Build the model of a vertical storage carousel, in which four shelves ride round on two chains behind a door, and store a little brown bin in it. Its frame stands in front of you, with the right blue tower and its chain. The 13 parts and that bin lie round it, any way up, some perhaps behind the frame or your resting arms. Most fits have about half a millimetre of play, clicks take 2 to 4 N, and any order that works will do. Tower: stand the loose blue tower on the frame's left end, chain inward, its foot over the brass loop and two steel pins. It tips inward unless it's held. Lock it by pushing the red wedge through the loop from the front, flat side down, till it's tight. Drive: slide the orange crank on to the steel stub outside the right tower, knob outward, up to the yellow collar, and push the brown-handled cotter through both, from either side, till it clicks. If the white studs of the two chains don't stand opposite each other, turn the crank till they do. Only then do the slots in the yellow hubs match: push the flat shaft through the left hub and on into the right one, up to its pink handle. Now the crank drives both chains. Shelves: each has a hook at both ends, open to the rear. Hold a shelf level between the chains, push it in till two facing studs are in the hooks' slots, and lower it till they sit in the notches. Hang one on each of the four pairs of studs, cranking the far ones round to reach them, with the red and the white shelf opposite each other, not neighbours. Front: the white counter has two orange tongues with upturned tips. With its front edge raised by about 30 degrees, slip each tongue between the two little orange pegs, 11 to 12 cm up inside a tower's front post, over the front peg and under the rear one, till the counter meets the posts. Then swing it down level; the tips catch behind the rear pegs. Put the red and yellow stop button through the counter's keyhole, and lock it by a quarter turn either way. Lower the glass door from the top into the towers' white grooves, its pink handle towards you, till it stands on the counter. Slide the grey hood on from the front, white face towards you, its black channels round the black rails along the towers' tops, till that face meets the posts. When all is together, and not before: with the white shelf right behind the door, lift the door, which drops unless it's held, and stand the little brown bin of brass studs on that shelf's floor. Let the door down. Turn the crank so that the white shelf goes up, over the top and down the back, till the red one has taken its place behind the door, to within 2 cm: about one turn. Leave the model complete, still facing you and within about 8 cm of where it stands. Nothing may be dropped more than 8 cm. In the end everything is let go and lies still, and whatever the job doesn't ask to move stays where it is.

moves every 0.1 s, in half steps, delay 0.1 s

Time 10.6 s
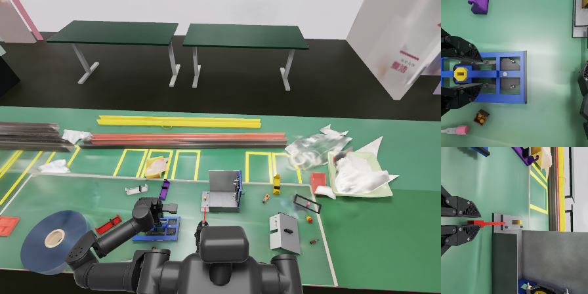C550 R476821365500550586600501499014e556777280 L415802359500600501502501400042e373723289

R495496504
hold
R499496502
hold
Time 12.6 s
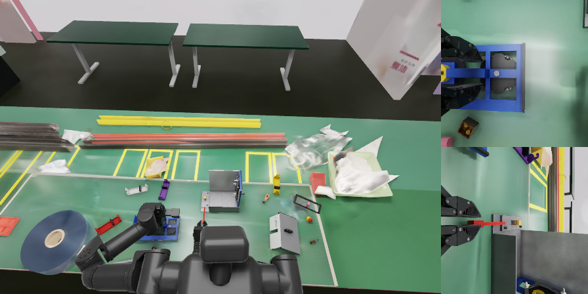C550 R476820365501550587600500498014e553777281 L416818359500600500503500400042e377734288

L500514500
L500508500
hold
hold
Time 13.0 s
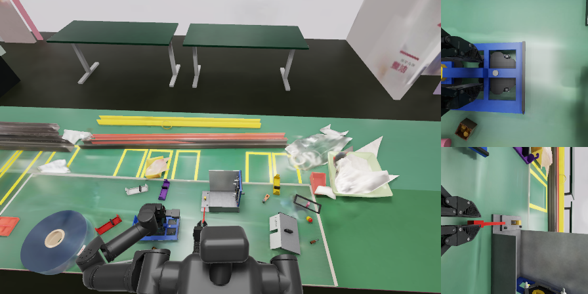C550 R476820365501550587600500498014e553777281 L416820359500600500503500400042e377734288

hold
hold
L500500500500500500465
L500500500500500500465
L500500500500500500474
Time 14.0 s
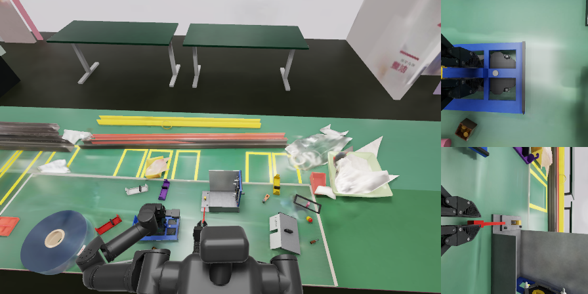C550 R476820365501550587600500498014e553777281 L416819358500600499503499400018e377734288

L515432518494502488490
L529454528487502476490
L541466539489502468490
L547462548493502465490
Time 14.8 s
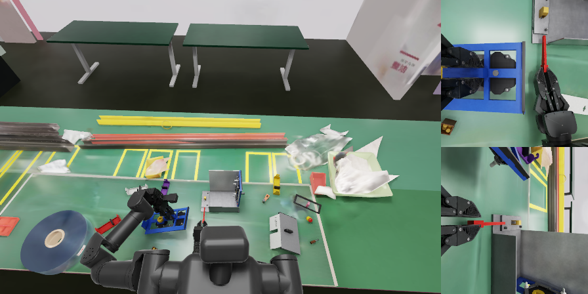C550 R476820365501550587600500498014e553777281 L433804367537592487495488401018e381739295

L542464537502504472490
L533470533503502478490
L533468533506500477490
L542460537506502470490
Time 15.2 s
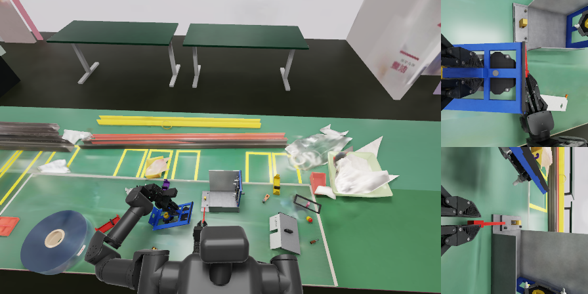C550 R476820365501550587600500498014e553777281 L440799373551585487492490401018e383741298

L534466531504502476490
L535464534504500476490e511504520
L547454541506500467490e514508525
L554448545505500462490
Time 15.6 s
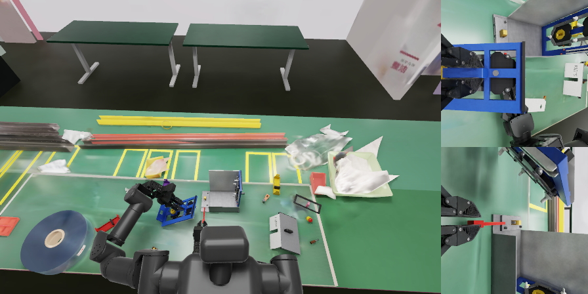C550 R476820365501550587600500498014e553777281 L449792379567573489489495401018e387744302

L551450543502498462490
L548448543502496462490
L547446545502494462490
L545446544500494461490
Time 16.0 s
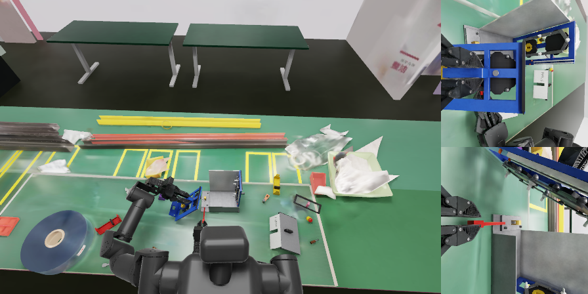C550 R476820365501550587600500498014e553777281 L460784387584553491491498400018e394749307

L543446543499494460490
L542448542498494462490e534512531
L542448542498494462490e536510533
L542456544496496463490
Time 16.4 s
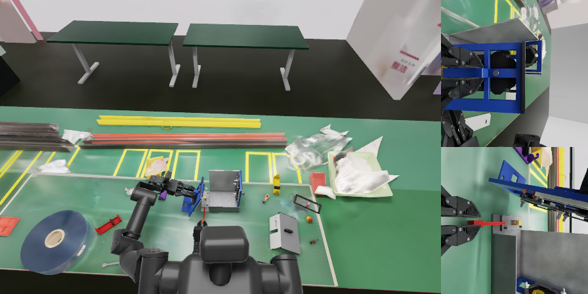C550 R476820365501550587600500498014e553777281 L468775395596528494494497400018e402754312

L542464542497496466490
L530470533499496477490
L522482528503496482490
L519490525506496485490
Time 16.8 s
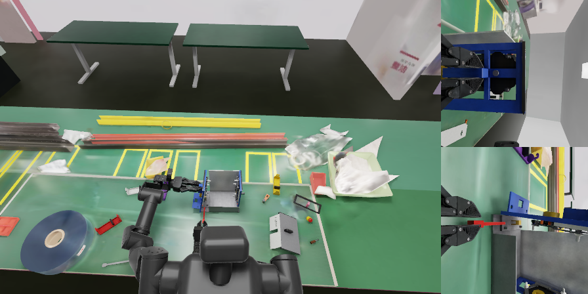C550 R476820365501550587600500498014e553777281 L475772401599512496496496400018e410756318

L519496521504498488490
L515494518504498491490
L513490516504498491490
L511492512503498492490e505492513
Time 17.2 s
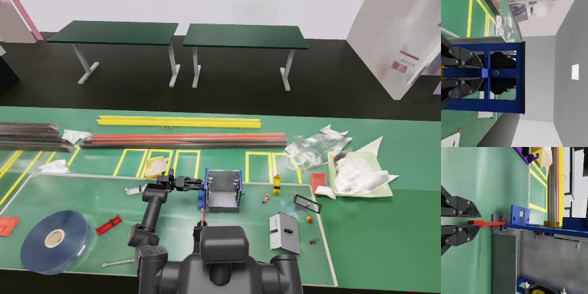C550 R476820365501550587600500498014e553777281 L478773404600506497498497400018e414757320

L508490513505498493490e502492511
L505494511
L508494510502498494490
L509492511503498492490
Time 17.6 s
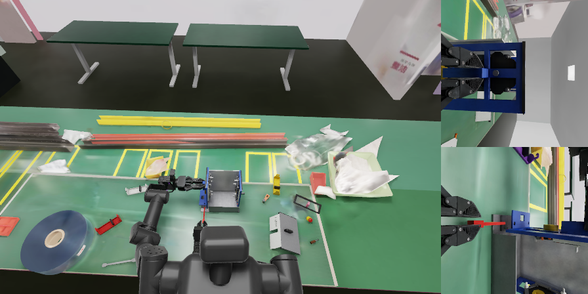C550 R476820365501550587600500498014e553777281 L480774406600503499499498400018e416756322

L504488508503500495490
L501484506
L499484504
L499488504
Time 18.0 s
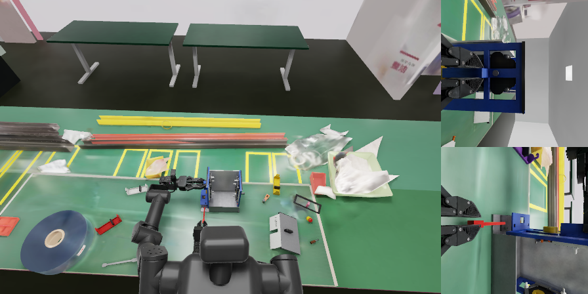C550 R476820365501550587600500498014e553777281 L481774406600501499499499400018e418756323

L500488503
L500488503
L499490502
L499492502
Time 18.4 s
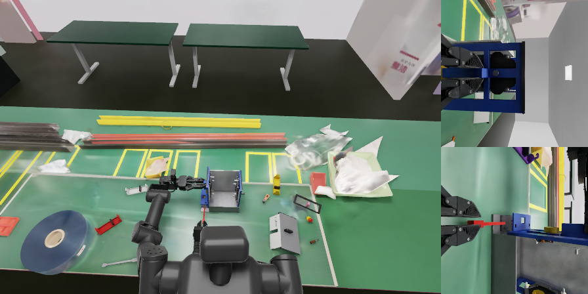C550 R476820365501550587600500498014e553777281 L481774407600501499499499400018e418756323

L499496502
hold
hold
hold
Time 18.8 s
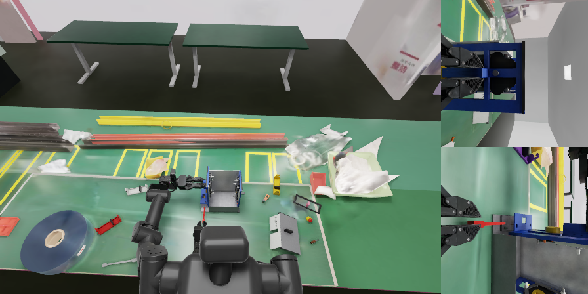C550 R476820365501550587600500498014e553777281 L481773407600501499499500400018e418756323

hold
L503504500500500497490
L506508499
L506510499498500496490
L503512500
L500512500
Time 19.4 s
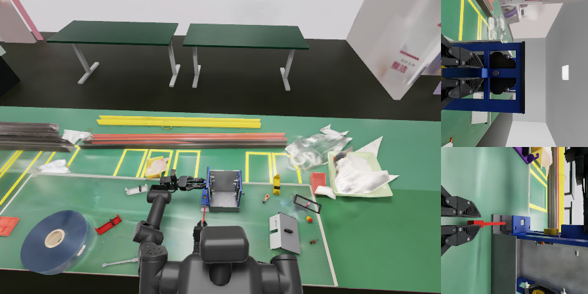C550 R476820365501550587600500498014e553777281 L482775406600498499499499400018e419757324

L500512500
L500508500
L500510500
L500512500
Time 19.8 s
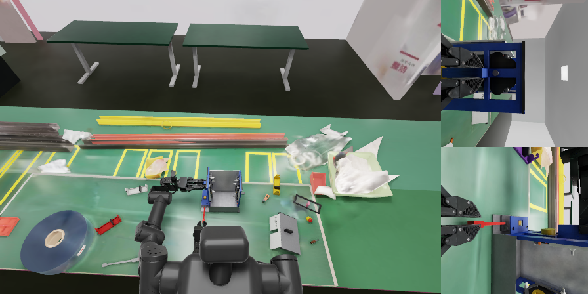C550 R476820365501550587600500498014e553777281 L482776407600498499499499400018e421756325

L503516500
L503510500e495494504
L501510498e494494505
L498514499
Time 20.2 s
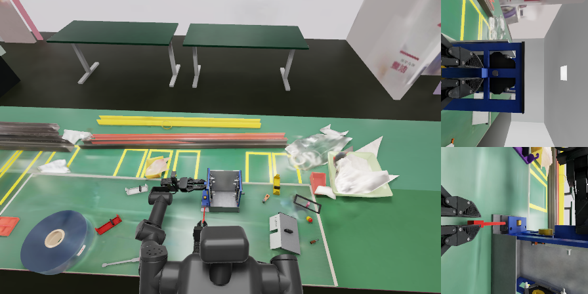C550 R476820365501550587600500498014e553777281 L482778407600497499499499400018e422756326

L500518500
L503510500
L501510498
L501512498
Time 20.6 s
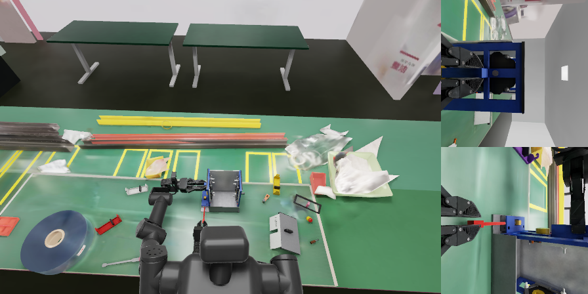C550 R476820365501550587600500498014e553777281 L482780407600498499499499400018e422755327

L501516498
L501510498
L501512498
L500514497
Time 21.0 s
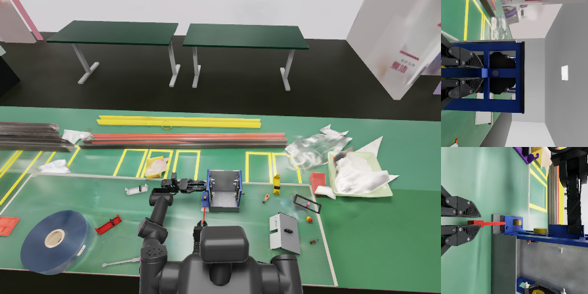C550 R476820365501550587600500498014e553777281 L482782406600497499499499400018e424755328

L500516497e499494504
L500516497498500503490e494496501
L499522494497500505490
L499524492497500505490
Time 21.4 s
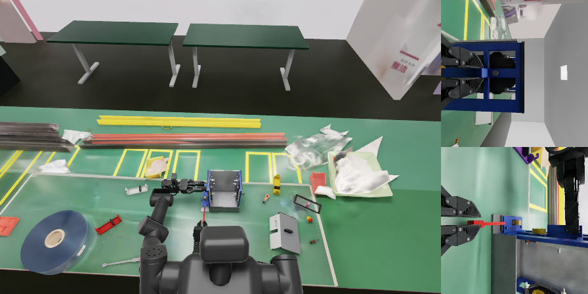C550 R476820365501550587600500498014e553777282 L482782406600497499499500400018e425754329

L497522493497500505490
L500500500500500500490
hold
L498504499
L498504499
R498504516 L500508497
R498508530 L498512496
R500506524 L498512496498500503490
R499506522 L501514496
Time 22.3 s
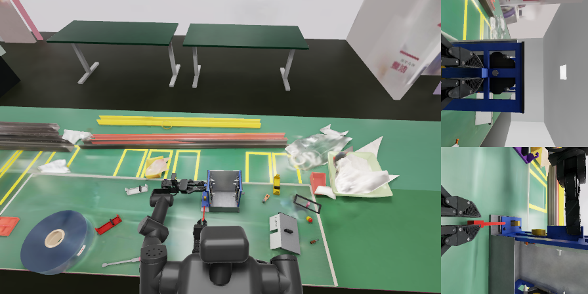C550 R476821369501549587600500498014e552777283 L482782406600496499499500400018e425754329

R499506522 L499516494
R501504523 L497518493
R499504519 L497520493495500504490
R500504514 L499520492495500504490
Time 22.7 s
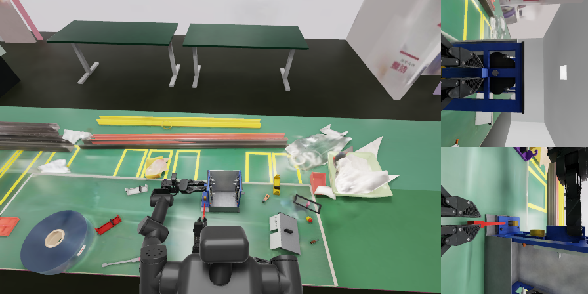C550 R475822373501550587600500498014e552776286 L482782406600496499499500400018e425754329

R500502514e503496520 L497524490495500504490
R500502514e504496522 L498526489495500504490
R502500511 L498526489495502504490
R503502507 L498526489495502504490
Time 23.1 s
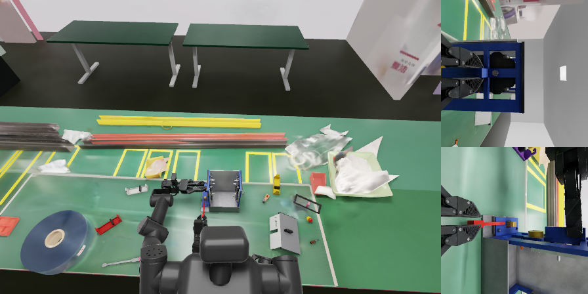C550 R475822375501549587600501498014e551776288 L482782406600496499499500400018e424754329

R503504507 L497526490494500505490e491498499
R501504506 L497526490495500507490e488500496
L498526489495502507490
L498526489495502507490
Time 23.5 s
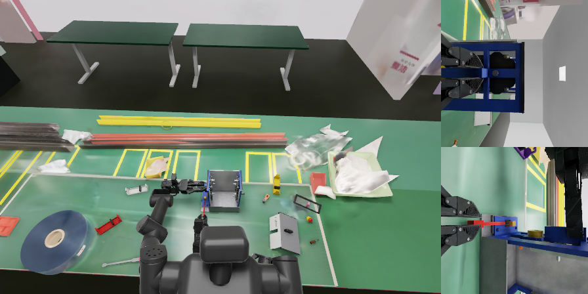C550 R475822376501549587600500498014e551776289 L482782406600496500500500400018e424753329

L497526490495502507490
L498524489495502507490
L497524490497502505490
L497526490495502504490
L499524492495500504490
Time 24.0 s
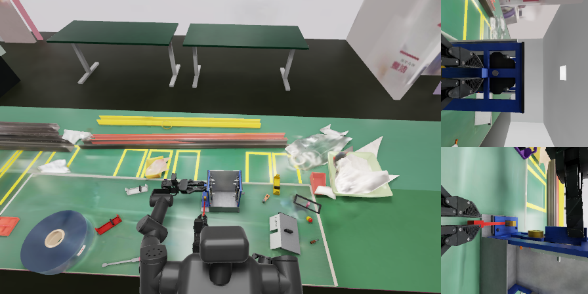C550 R475822376501550587600500498014e551776289 L482782406600496499499500400018e424753329

L497524490495500507490e491506491
L498524489495500507490
L497524490497502505490
L497524490495502504490
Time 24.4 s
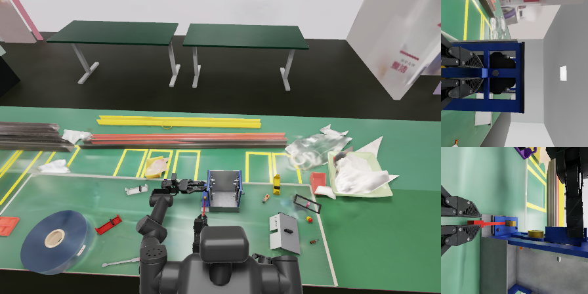C550 R475822376501550587600500498014e551776289 L482782406600496499499500400018e423753329

L499524492494500505490
L497524490494500505490
L497524490497502505490
L497524490497502505490
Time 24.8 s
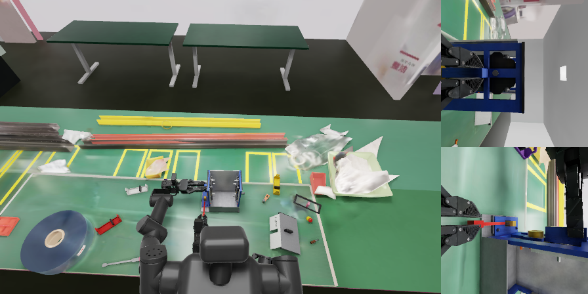C550 R475823376501550587600500498014e551776289 L482783406600496499499500400018e424753329

L499522492495500504490
L497522490495500504490
L497524490495500504490
L497522490497500505490
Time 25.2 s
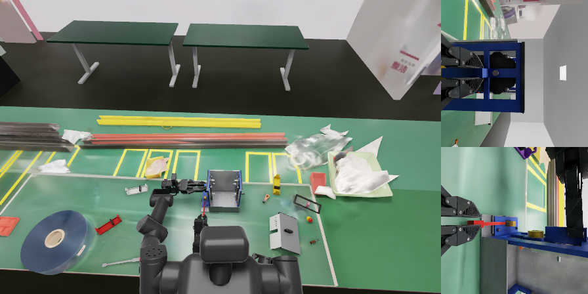C550 R475823376501550587600500498014e551776289 L482783406600496499499500400018e424753330

L497522490497500505490
L497524490495502504490
L499524492495502504490
L499522492495500507490
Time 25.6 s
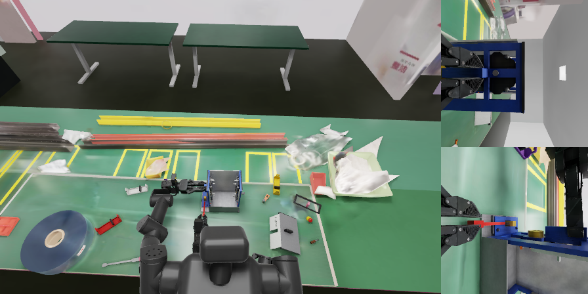C550 R475823376501550587600500498014e551776289 L482783406600496499499500400018e424753330

R502500504 L499522492495500507490
R503500510 L497524490495502504490e500502497
R503502510 L497522490495502504490
R502502511 L499522492497500505490e496504495
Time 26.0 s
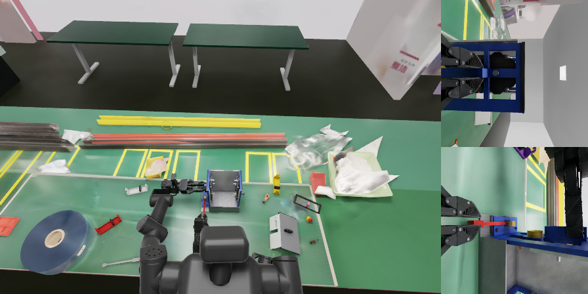C550 R475822377501550587600501498014e551776289 L482783406600496499499500400018e424753330

R501500513 L499522492497500505490
R501498513 L497522490495500504490
R502500511e503494520 L497522490495502504490
R500502510e504494522 L497522490495502504490
